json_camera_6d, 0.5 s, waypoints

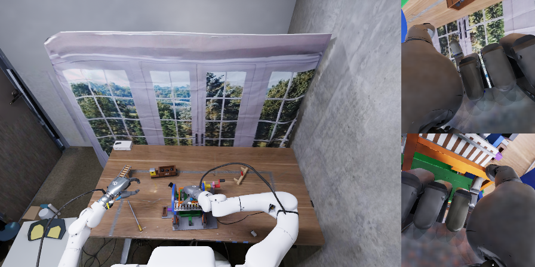R -102 391 1196, -29 80 53, -4 54 -84, 9, tips -66 -153 222, -66 -169 224, -35 -148 128, -15 -150 123, 1 -156 117. L -360 307 1213, 47 29 83, -4 -93 35, 29, tips -58 151 220, -57 189 221, -27 155 120, -5 155 118, 13 161 109. Camera 1312, -1 -70 -71
{"right": {"position": [-0.102, 0.391, 1.196], "rotation": [0.957, 0.260, 0.128, -0.035, 0.543, -0.839], "gripper": 0.009, "thumb": [-0.066, -0.153, 0.222], "index": [-0.066, -0.169, 0.224], "middle": [-0.035, -0.148, 0.128], "ring": [-0.015, -0.150, 0.123], "little": [0.001, -0.156, 0.117]}, "left": {"position": [-0.360, 0.307, 1.213], "rotation": [-0.882, 0.200, 0.426, -0.041, -0.935, 0.353], "gripper": 0.029, "thumb": [-0.058, 0.151, 0.220], "index": [-0.057, 0.189, 0.221], "middle": [-0.027, 0.155, 0.120], "ring": [-0.005, 0.155, 0.118], "little": [0.013, 0.161, 0.109]}}

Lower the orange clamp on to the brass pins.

{"right": {"position": [-0.102, 0.400, 1.199], "rotation": [0.957, 0.248, 0.148, -0.034, 0.606, -0.794], "gripper": 0.000, "thumb": [-0.067, -0.152, 0.223], "index": [-0.066, -0.169, 0.224], "middle": [-0.035, -0.148, 0.128], "ring": [-0.015, -0.150, 0.123], "little": [0.001, -0.156, 0.117]}, "left": {"position": [-0.360, 0.307, 1.213], "rotation": [-0.882, 0.200, 0.427, -0.041, -0.935, 0.353], "gripper": 0.028, "thumb": [-0.058, 0.151, 0.220], "index": [-0.057, 0.190, 0.221], "middle": [-0.027, 0.155, 0.120], "ring": [-0.005, 0.155, 0.118], "little": [0.013, 0.161, 0.109]}}
